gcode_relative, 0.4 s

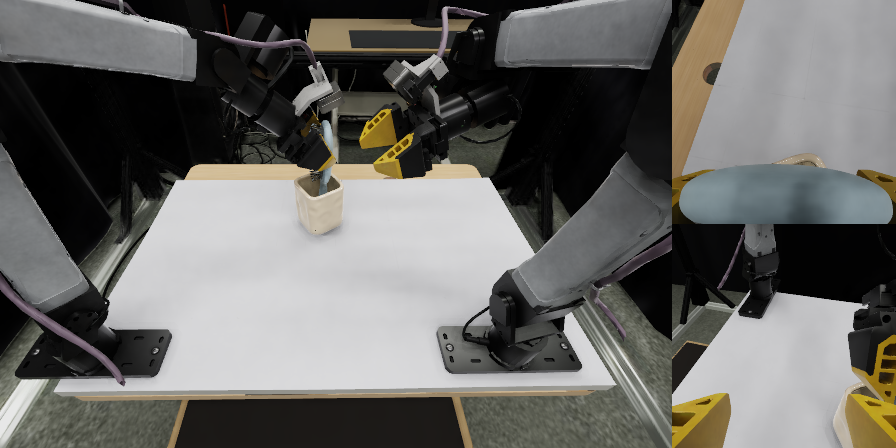R 190 -106 235, -24 91 -33, 97 25 -1, 58. L 297 -33 176, 13 -73 -67, -98 -18 2, 70. Camera -198 -43 473, 71 -2 -70, -1 -100 1

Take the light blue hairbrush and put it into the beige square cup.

T1 G91 G1 X0.0 Y0.0 Z0.0 A0.0 B0.0 C0.0 S58.5
T2 G91 G1 X0.0 Y0.4 Z0.1 A-0.2 B-0.1 C0.1 S93.6
